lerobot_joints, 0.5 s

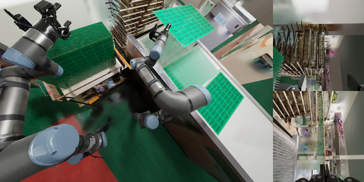R joints -89 -107 -98 21 45 -86, 683 -612 256, 72 -69 -5, 1 -5 100, 4. L joints -86 -109 -85 14 49 -90, 742 46 333, 80 -61 -1, 0 0 100, 71. Camera 182 -100 674, 18 -23 -96, -32 -93 16
{"right_j1.pos": -88.8, "right_j2.pos": -107.2, "right_j3.pos": -98.3, "right_j4.pos": 21.5, "right_j5.pos": 45.3, "right_j6.pos": -85.7, "right_grip.pos": 4, "left_j1.pos": -86.0, "left_j2.pos": -109.2, "left_j3.pos": -85.3, "left_j4.pos": 13.9, "left_j5.pos": 48.8, "left_j6.pos": -89.9, "left_grip.pos": 80}

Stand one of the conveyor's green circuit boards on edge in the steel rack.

{"right_j1.pos": -88.5, "right_j2.pos": -107.9, "right_j3.pos": -97.0, "right_j4.pos": 24.7, "right_j5.pos": 44.9, "right_j6.pos": -90.5, "right_grip.pos": 0, "left_j1.pos": -86.0, "left_j2.pos": -109.2, "left_j3.pos": -85.3, "left_j4.pos": 13.9, "left_j5.pos": 48.8, "left_j6.pos": -89.9, "left_grip.pos": 80}
